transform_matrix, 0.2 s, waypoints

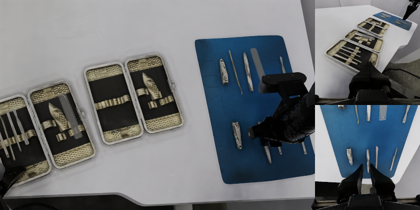R 227 -433 38, -1 1 -100, 13 -99 -1, 19. L 171 29 18, 49 -63 -60, -73 -68 11, 0. Camera 2 -13 851, 32 -23 -92, -6 -97 22
right matrix: 0.992 0.125 -0.010 0.227 0.125 -0.992 0.006 -0.433 -0.009 -0.007 -1.000 0.038; gripper: 0.019
left matrix: 0.479 -0.727 0.492 0.171 -0.381 -0.677 -0.629 0.029 0.790 0.114 -0.602 0.018; gripper: 0.000

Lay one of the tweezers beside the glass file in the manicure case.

right matrix: 0.992 0.129 -0.003 0.230 0.129 -0.992 -0.002 -0.436 -0.003 0.002 -1.000 0.040
left matrix: 0.498 -0.719 0.485 0.168 -0.404 -0.687 -0.604 0.034 0.767 0.105 -0.633 0.009
